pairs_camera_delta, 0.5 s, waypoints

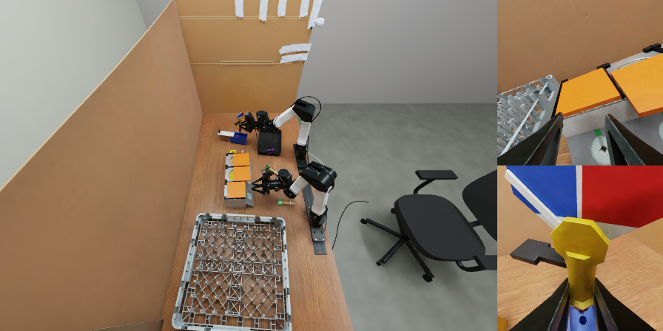R -54 -295 1333, -90 -11 41, 35 -74 58, 23. L 30 119 1064, -99 8 8, 3 -49 87, 45. Camera 1060, 0 -61 -79

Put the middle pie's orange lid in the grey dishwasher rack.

R: position x=+0 y=+0 z=+0 rotation rx=+0.0 ry=+0.1 rz=+0.1 grip=-23 | L: position x=+21 y=-69 z=+24 rotation rx=-21.4 ry=+0.3 rz=+4.0 grip=+4
